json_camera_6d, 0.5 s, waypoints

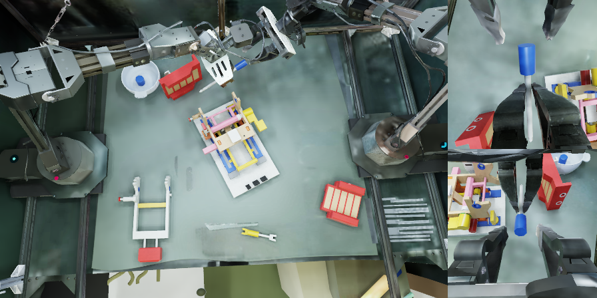R 70 -262 797, -66 47 59, -40 -88 25, 35. L 15 -226 825, 43 5 90, 39 89 -24, 6. Camera 861, -1 -26 -97
{"right": {"position": [0.070, -0.262, 0.797], "rotation": [-0.638, 0.075, -0.766, -0.402, -0.881, 0.249], "gripper": 0.035}, "left": {"position": [0.015, -0.226, 0.825], "rotation": [0.814, -0.458, -0.358, 0.394, 0.887, -0.239], "gripper": 0.006}}

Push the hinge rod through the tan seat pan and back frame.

{"right": {"position": [0.071, -0.261, 0.799], "rotation": [-0.639, 0.076, -0.765, -0.406, -0.878, 0.252], "gripper": 0.036}, "left": {"position": [0.020, -0.229, 0.811], "rotation": [0.798, -0.462, -0.387, 0.395, 0.886, -0.242], "gripper": 0.000}}
